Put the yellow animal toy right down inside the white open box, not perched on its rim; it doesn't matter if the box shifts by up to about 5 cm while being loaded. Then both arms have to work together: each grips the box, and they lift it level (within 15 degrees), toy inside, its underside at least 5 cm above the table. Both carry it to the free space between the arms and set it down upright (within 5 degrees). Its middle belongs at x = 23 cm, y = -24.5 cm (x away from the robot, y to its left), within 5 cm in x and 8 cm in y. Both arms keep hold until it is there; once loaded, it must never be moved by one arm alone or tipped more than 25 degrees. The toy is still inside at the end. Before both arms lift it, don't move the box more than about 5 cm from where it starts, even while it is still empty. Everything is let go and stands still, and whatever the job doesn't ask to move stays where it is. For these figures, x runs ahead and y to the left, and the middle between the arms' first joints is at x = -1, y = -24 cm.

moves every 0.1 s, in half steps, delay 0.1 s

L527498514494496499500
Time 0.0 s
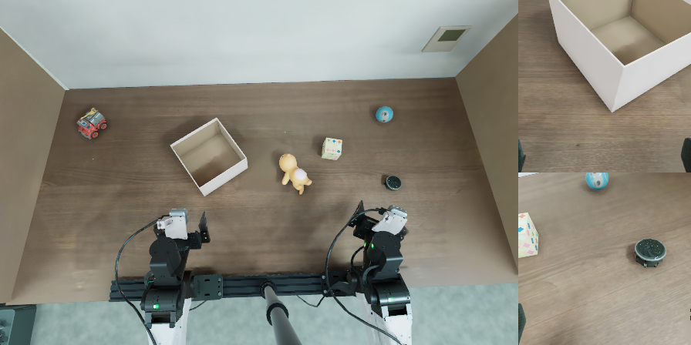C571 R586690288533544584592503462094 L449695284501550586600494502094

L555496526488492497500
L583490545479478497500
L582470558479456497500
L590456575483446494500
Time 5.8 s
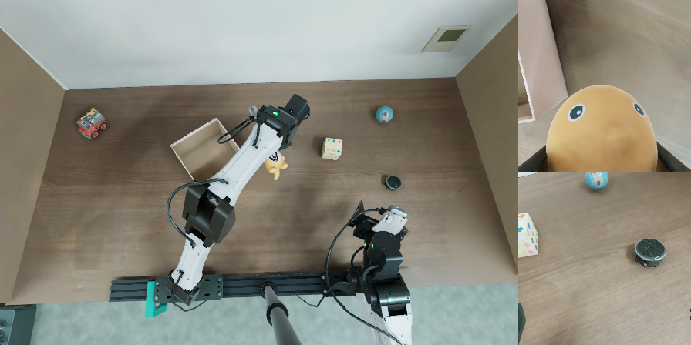C571 R586690288533544584592503462094 L499687337483594529591504540049

L368458521508520495490
L368458521508520495490
L370456522508520495490
L373456524509522496490
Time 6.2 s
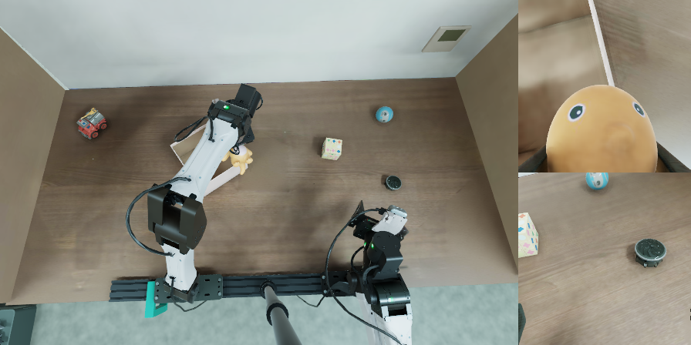C571 R586690288533544584592503462094 L474688341485595527593504536049

L396470522511520497490
L420482517511520497490
L464476509509518496490
L493464503510514495490
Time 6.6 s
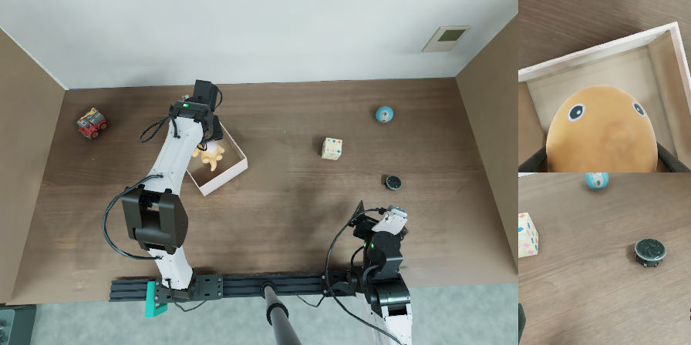C571 R586690288533544584592503462094 L456691344487595527595504531049

L510454506514510497490
L511452504514506497490
L509450505514502497490
L509450505515502495490
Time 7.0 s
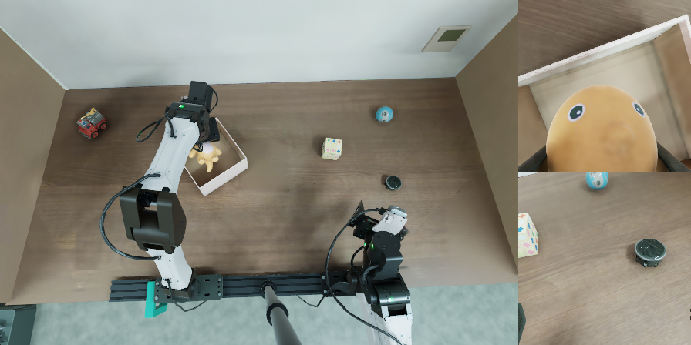C571 R586690288533544584592503462094 L457691344488595527596504527049

L508456507514500497490
L506470506510500499490
L505490503
L502500504
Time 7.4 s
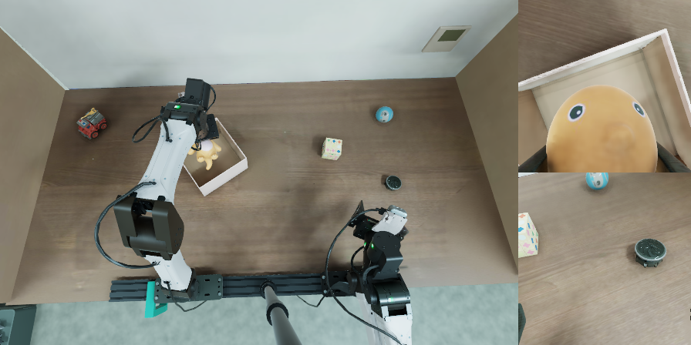C571 R586690288533544584592503462094 L457685344490594533596501527049

hold
hold
hold
L503526499
L504552498
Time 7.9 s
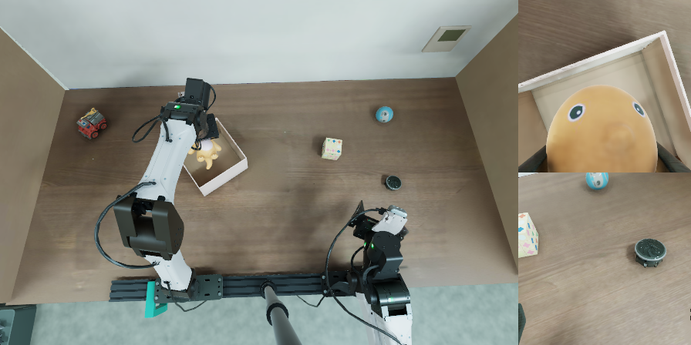C571 R586690288533544584592503462094 L457685345490593535596500527049

L503590483
L501608475493500500490
L500614472493500500490
L500614472493500500490
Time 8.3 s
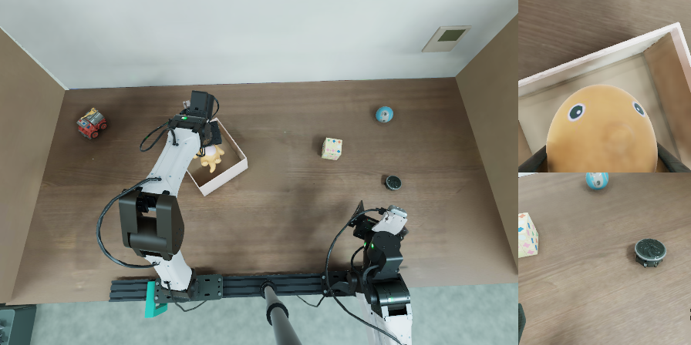C571 R586690288533544584592503462094 L458700345491593537596499527049

R472500516496492500500 L500610477491500499490
R444500532489486498500 L501612479488500500490
R410500549481480496490 L501604479486500501490
R398486560481482496490 L498594476485500502490
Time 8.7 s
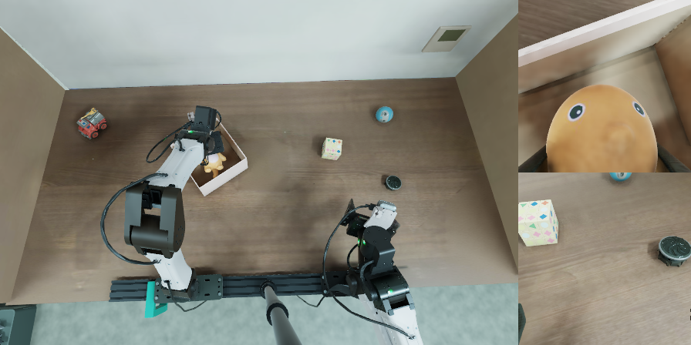C571 R576694292522552583597498476089 L458713345491592538596499527049

R390468571487484499490 L499566478487500502490
R384466577488482500494 L500546481490500501490
R375468579486478501491 L500536481490500501518
R370470581486474501494 L500536481490500501518
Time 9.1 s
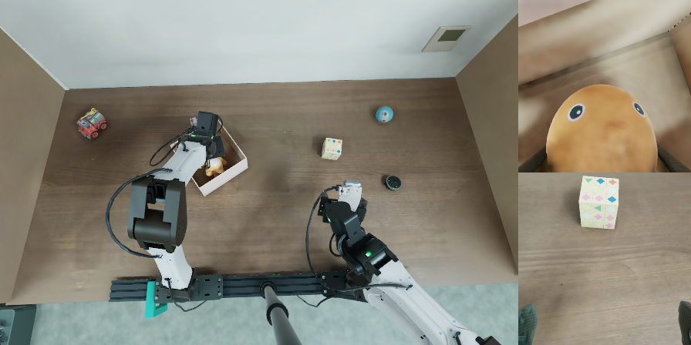C571 R557694303513562577599491491077 L458716344491592538596499527050

R359472583484470504491 L500536481490500501515
R351474581484464504494 L498536480490500501500
R347474580481462505491 L499492483490500501500
R346480578480460502494 L499442490493500500500
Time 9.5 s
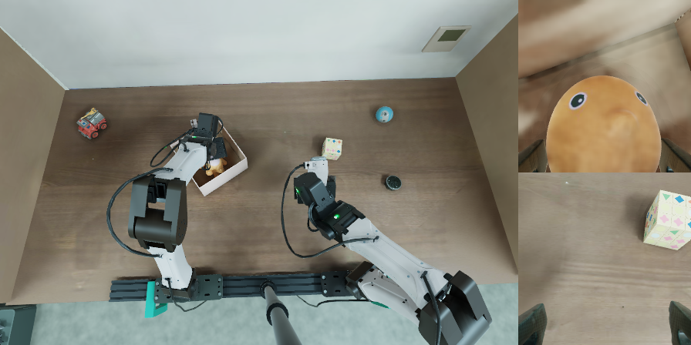C571 R535692316502572569599490508066 L457719342490594534596500527065

R344484577478458501491 L501388503495492497500
R343484576478456501494 L503344523503482495500
R344484574477456503491 L490324517507470492490
R341484575477456503494 L474326501506462490490
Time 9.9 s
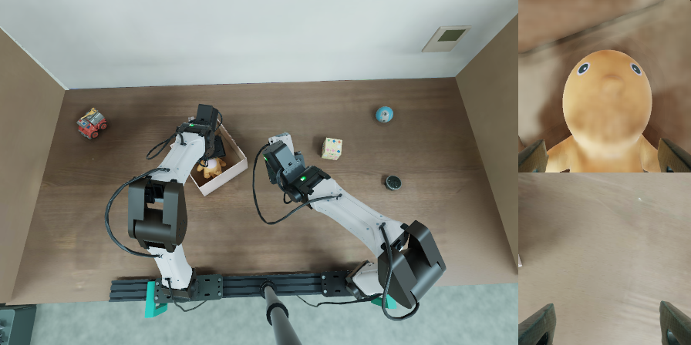C571 R513692329491582556595491528055 L457705338488597521595504532061

R341490575477456503491 L444378462502458489489
R339496574479454504494 L415424435500454488493
R364514563481458505500 L409482427499458490493
R389530552483462506500 L422524425495466492500
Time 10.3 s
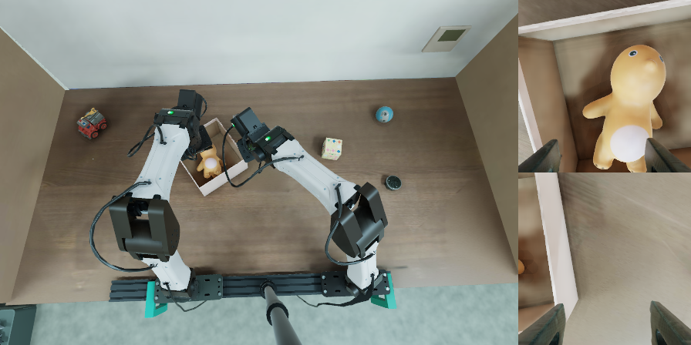C571 R490693342483590541588495548047 L447692329488598515586502551048

R430524528490472505500 L459526452497480493500
R460510513496482507500 L481504477500490496500
R481494505501490505500 L493482496507496497500
R484486507504496505500 L493478500508496498500
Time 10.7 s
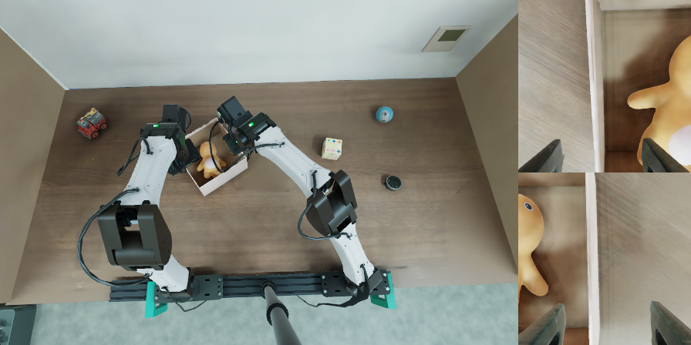C571 R484697344478592534582498557047 L442698323489599510583503556046

R488488509 L493478500508496498500
R488490509 L493478500505496499500
R490492505 L493482500505496499500
R493500503 L496488500
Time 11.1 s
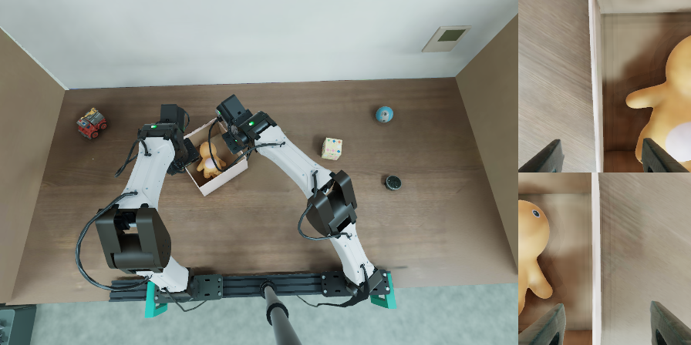C571 R483695345477591535582499557047 L442696323490599512582501557046

R495504501 L497494501
R495504501
R498506499
R498504499
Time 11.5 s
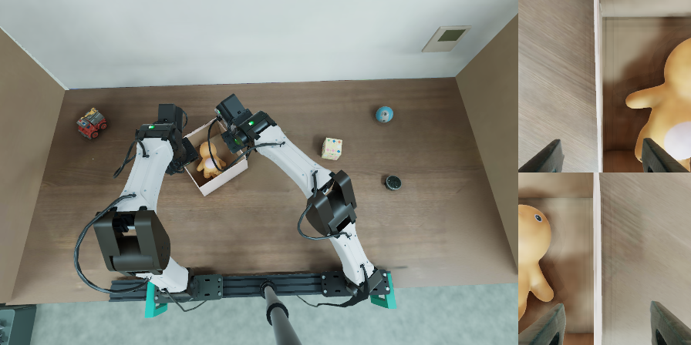C571 R482696346477591535582499557047 L442695323490599513581500558046

hold
hold
R495532497 L498528499
R491560495498498499500 L499558497
R498588485493498496494 L498580492497498501495
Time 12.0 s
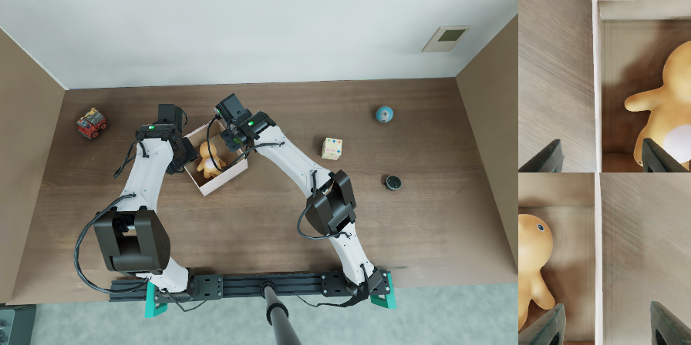C571 R480696348474588539582499558047 L441698325490598516581499558046

R504604477491498492494 L499586486493498500495
R508596479491498492486 L500580488493498500486
R512584479492498493489 L499580486490500501488
R513558482492498493464 L499564486490500501464
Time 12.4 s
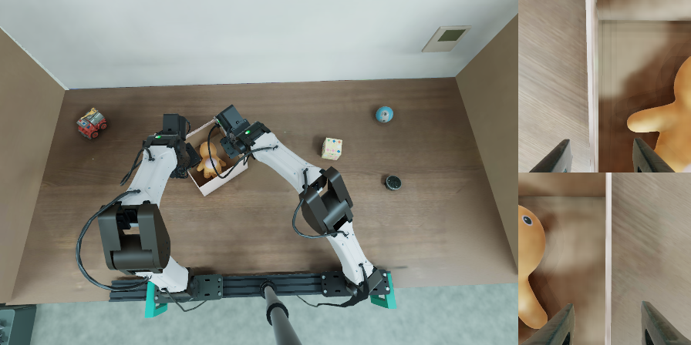C571 R479709347474589537581499558031 L441708324490598517581498559030

R513538482492500493469 L498546487490500501470
R511526486493500496490 L499532490493500500491
R509526485493500496500 L502532492494500499500
R509526485493500496500 L502532492494500499500
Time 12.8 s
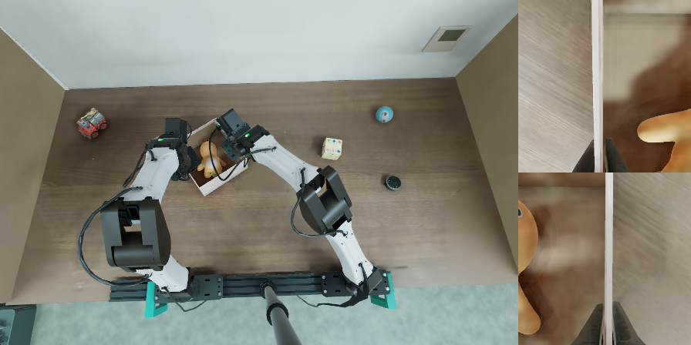C571 R479711347475589537581499558002 L441710323489598516581500559002

R511528486493500496500 L502534492494500499500
R509514485493500496498 L502520492494500499498
R509500485493500496498 L502506492492500498498
R509472485493500496498 L502478492494500499498
R507442488 L502450497
R503410495 L501418505
R500386504 L494392517507500504498
R496380511508498507498 L493388524510500506498
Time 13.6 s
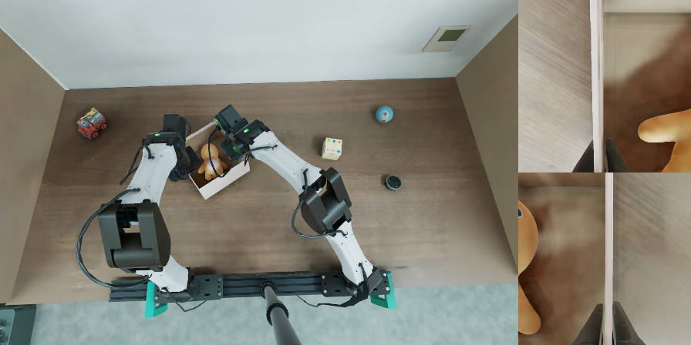C571 R481702343478593531581500558002 L443701320493599508581501559002

R496392511508498507498 L492400521510500506498
R498428508507500504498 L493438519510500503498
R499460506 L495468516507500504498
R499480502 L496488511
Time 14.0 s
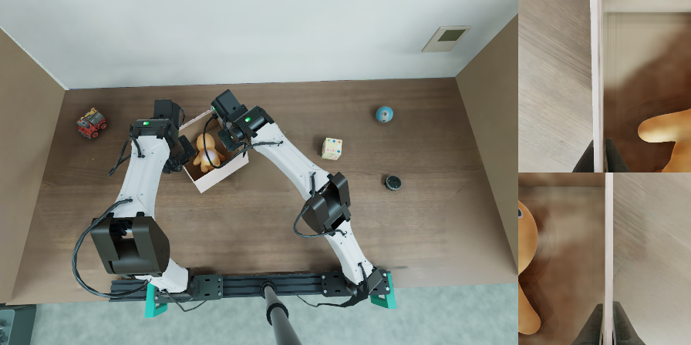C571 R480690345477591534581498558002 L442689322492599512581500558002

R500486500 L495490509
R500486500 L495492509
R500486500 L495492509
R500488500 L495494509
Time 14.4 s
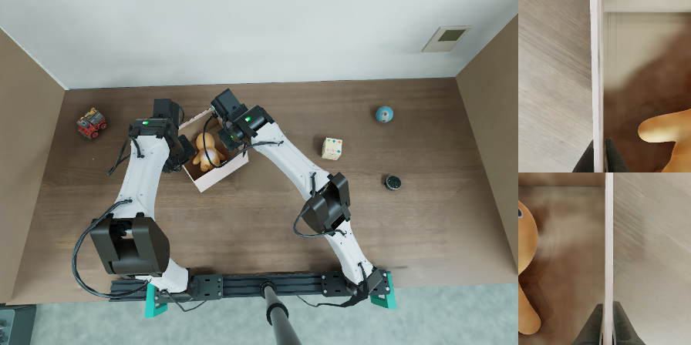C571 R480690345477591535581498558002 L442689322491599512581500558002

R501490498 L496496507
R501492498 L496498507
R501494498 L497500505
R501494498 L497500505
R502496497 L497500505
R501496498 L497500505
R502496497 L497500505
R501496498 L498500503
R502496497 L498500503
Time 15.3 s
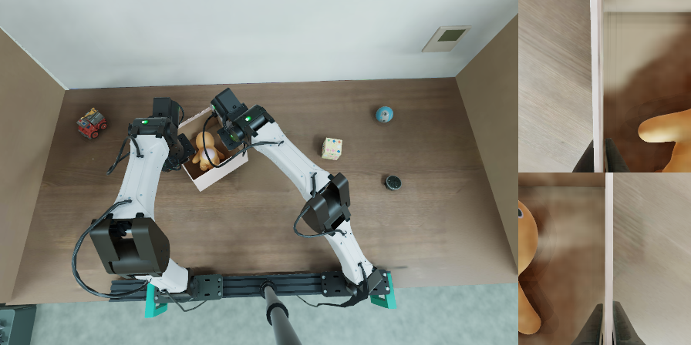C571 R480689346477591535582499558002 L442688322491599512581500558002

R502496497
R502496497
R500496496
R500496496
R500496496
R499496497
R500496496
R499496497
R499496497
R519496481 L516502484
R538496464 L537502466
R555494447 L555502447
R557490436501494498498 L559500433501494498498
R554492437501492498498 L555500432503492499498
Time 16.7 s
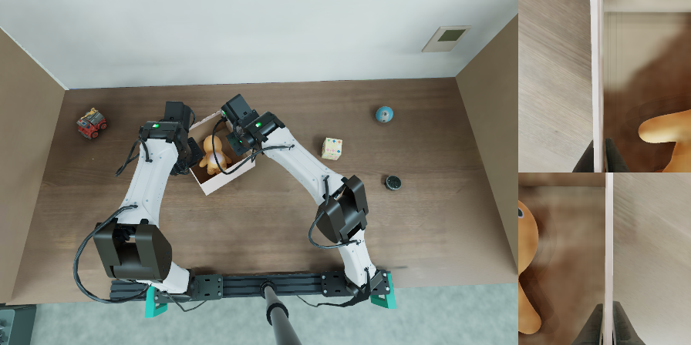C571 R490689339477591535583499555002 L450688317491599512583501556002

R551494438500492500498 L553502431502492501498
R551500438500490500498 L553504431500490500498
R549502438498490499498 L552506433500490500498
R548502436498490499498 L551508430499490502498
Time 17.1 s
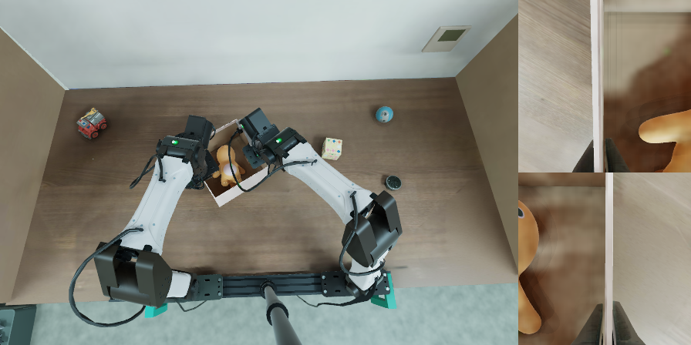C571 R501688330478590537584498555002 L462687308491599514584500555002

R546504435497490501498 L549508427499490502498
R544506435497490501498 L546508427499490502498
R542508434497488501498 L546508427498488503498
R542508434496488502498 L546508427498488503498
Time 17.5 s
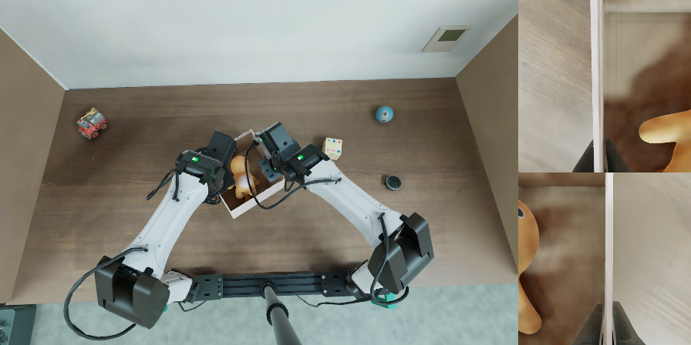C571 R512687320479590538584497554002 L472686299492599514584499554002

R541510436496488502498 L543510428498488503498
R539514435495488501498 L542514427498488503498
R537516434495488501498 L542516427497486505498
R535518437495488501498 L539516428495486504498
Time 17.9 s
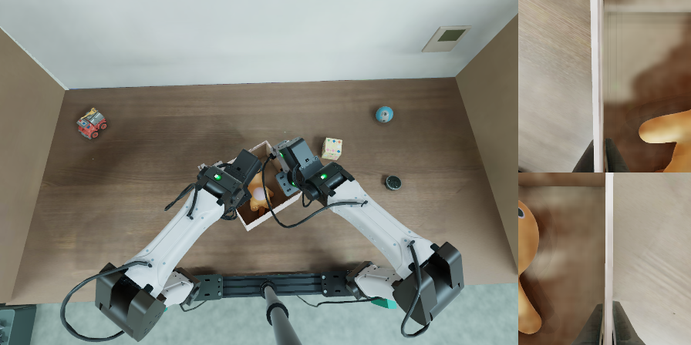C571 R523687310479590538584497554002 L483686289492599515584499554002

R530540443495488501498 L532540435495486504498
R522562448495486501498 L526562441496486502498
R514570457493486500498 L517570449496488502498
R501578471493488500498 L504578463495488504498
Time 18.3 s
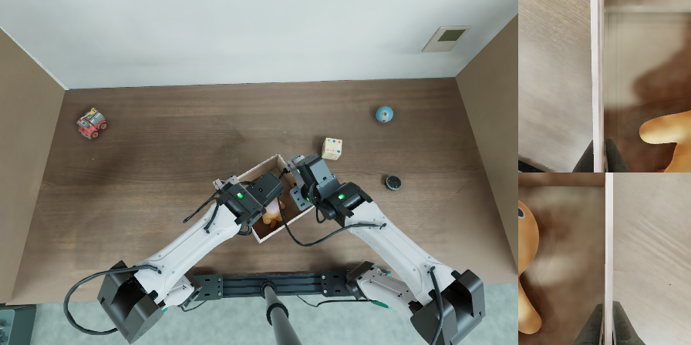C571 R531692303478589539584497554002 L491692281491598516584499555002

R492590481492488502498 L493588477495488504498
R487586483490490501498 L486584480493490503498
R483584482488490500498 L483580478491490504498
R481584481487490502498 L480580479491490504498
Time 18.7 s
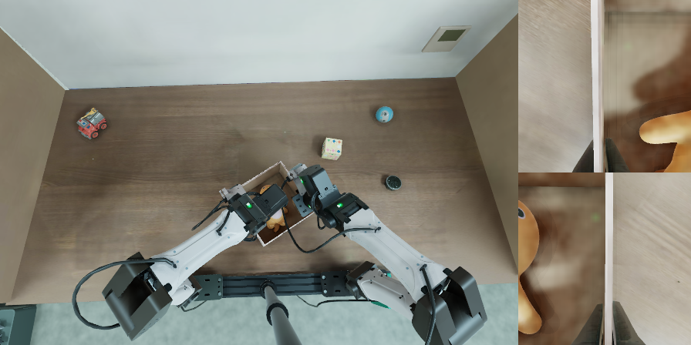C571 R532702303478589541583496555002 L493703281491598517583497555002

R481578481486490501498 L480574479491492504498
R482568480486490501498 L480562479491492504498
R481548481487492502498 L479542480492492505498
R481536481487492502498 L478530482491492507498
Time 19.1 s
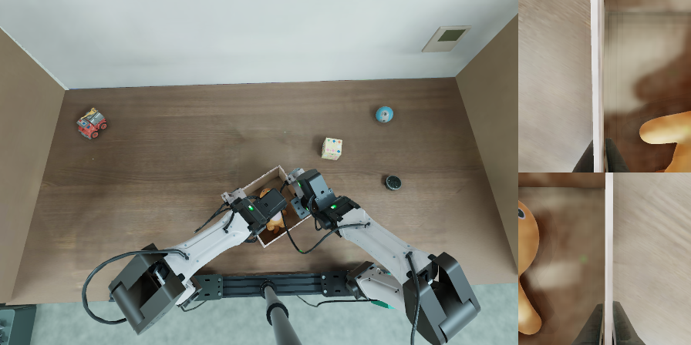C571 R532709303478589540583495555002 L493710281492598517583497556002

R481536481487492502536 L476530481491492507536
R481536481487492502536 L478530482492494505536
R488534486489496498522 L474528473489496507521
R502532497492502493500 L475524464485502505500
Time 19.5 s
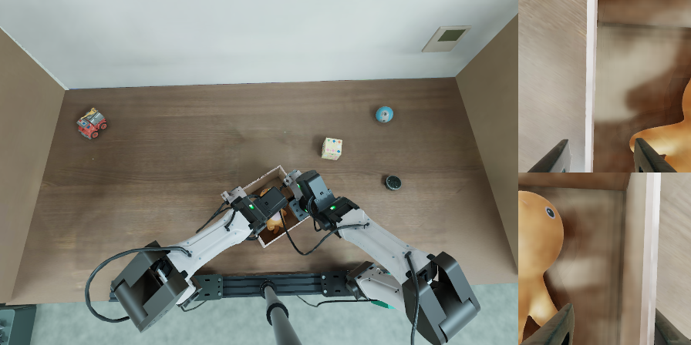C571 R529710300472589536580501560037 L492711282491598519580496560037

R508528498495504492500 L482518468486502503500
R509518501497504493500 L491512476489504503500
R508486502499504495500 L499480486491504499500
R506460501499504495500 L500452488494504499500
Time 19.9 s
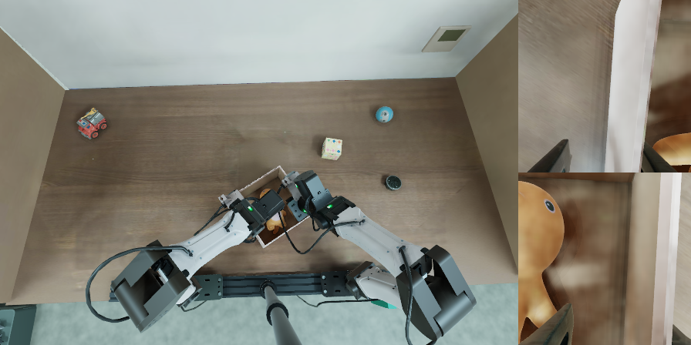C571 R529712300473590534580501560037 L489713279487598514580502560037

R504420505 L510414499499502495500
R491376527512504503500 L519384511506502490500
R486352538518504509500 L523374516510502487500
R488354535518504509500 L523374516509502489500
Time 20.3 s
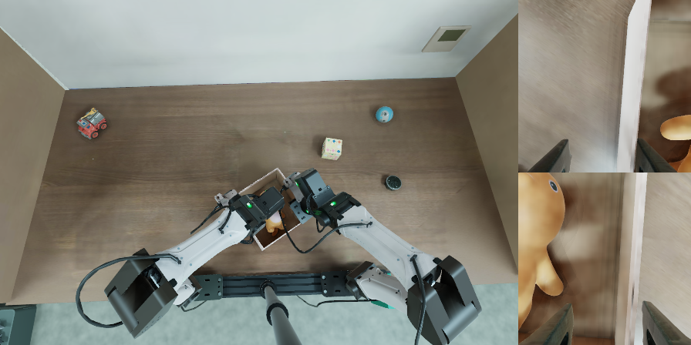C571 R530701297477593528579501561037 L488699277485598510580506560037

R492398528515506507500 L520414514508502491500
R496436526514506504500 L520450514509504489500
R500464519511506502500 L512476507505504491500
R501470517509506501500 L509480505504502493500
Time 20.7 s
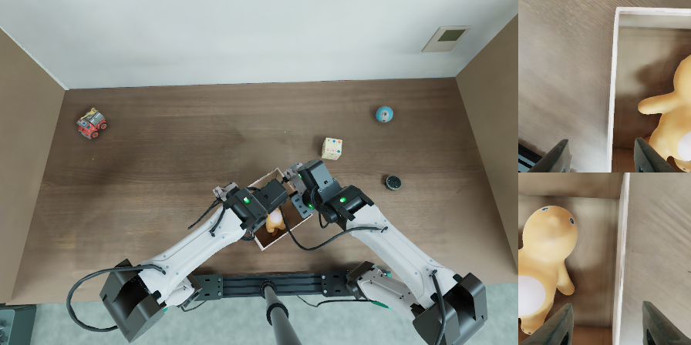C571 R529692298475592530579501561037 L490691278487598512580504560037

R499470518508504502500 L509480505504502493500
R499470518508504502500 L509480505504502493500
R500474516508504502500 L509482505503502495500
R503484511506504501500 L506488501
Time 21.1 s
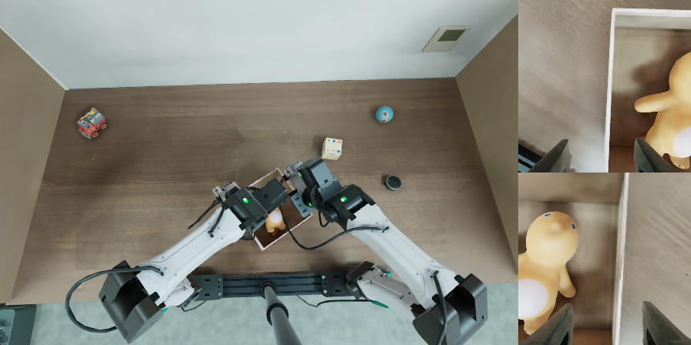C571 R529690299474591532580501560037 L490689279489598513580501560037

R506490506 L503494499
R506494506
R504496505
hold
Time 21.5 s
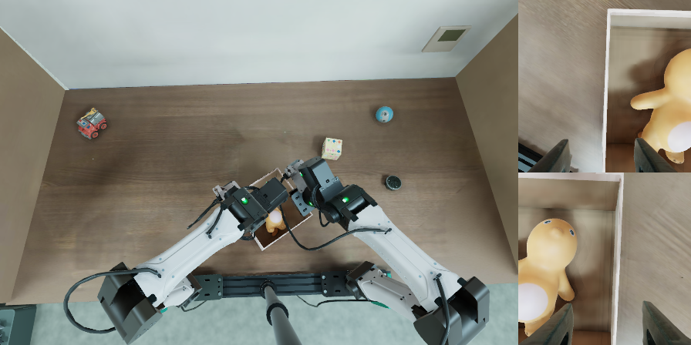C571 R529689300474591534580500560037 L490688279489599513580501560037

hold
hold
hold
hold
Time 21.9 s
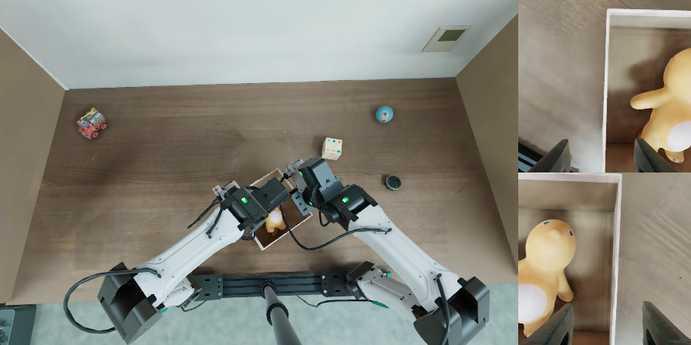C571 R529689300475591534580500560037 L491688279489599513580501559037

hold
hold
hold
hold
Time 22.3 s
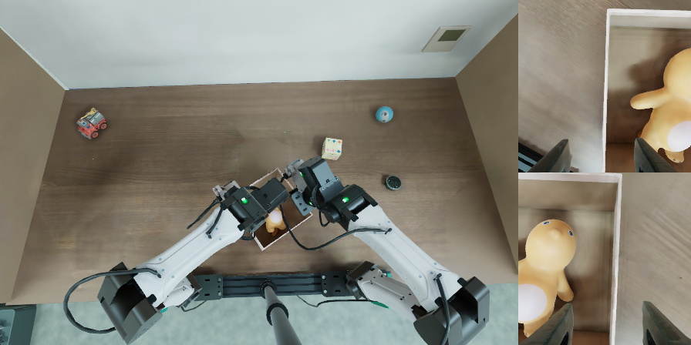C571 R529689300475591534580500560037 L490688279489599513580501559037

hold
hold
hold
hold
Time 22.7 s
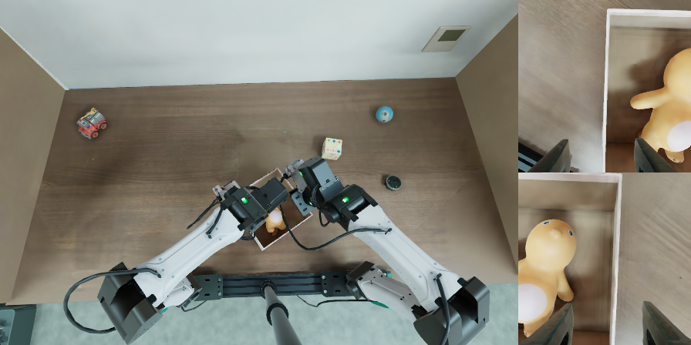C571 R529689300475591534580500560037 L490688279489599513580501559037

done
